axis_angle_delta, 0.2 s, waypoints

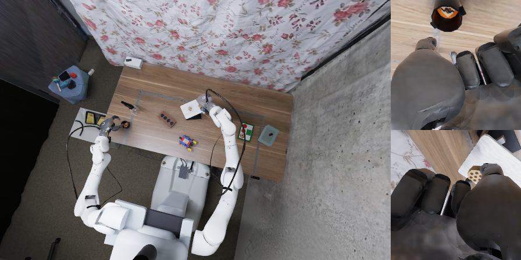R 690 -21 239, 5 3 -100, -86 -51 -6, 24, tips -26 -154 233, -25 -186 233, 0 -139 141, 17 -145 132, 34 -150 121. L 464 524 114, 26 -23 -94, 59 81 -3, 36, tips -43 146 235, -42 192 234, -8 139 139, 10 147 132, 30 150 125. Camera 310 -83 1305, 19 5 -98, 25 -97 0

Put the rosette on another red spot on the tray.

right position: 0.0 -3.6 0.5; rotation: 0.00 0.01 -1.00 5.8; gripper: 0.0
left position: 0.0 0.0 0.0; rotation: -0.22 0.97 0.07 0.1; gripper: 3.9; thumb: 0.0 0.1 0.0; index: 0.0 0.0 0.0; middle: 0.0 0.0 0.0
